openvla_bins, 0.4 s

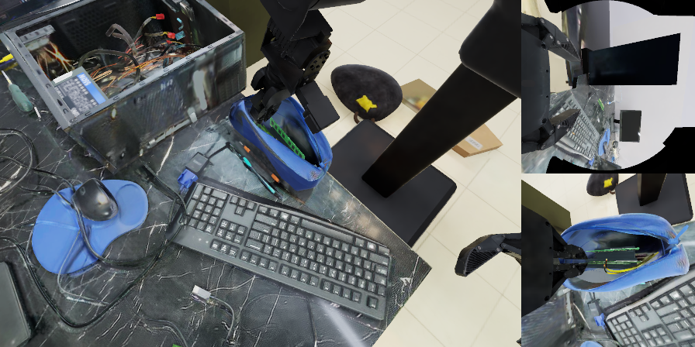R -3 -130 596, -21 25 94, -82 48 -31, 11. L 324 210 379, -81 58 1, -54 -77 34, 108. Camera 565, 2 -44 -90

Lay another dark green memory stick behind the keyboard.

126 130 137 127 127 128 0 128 128 128 128 128 128 255
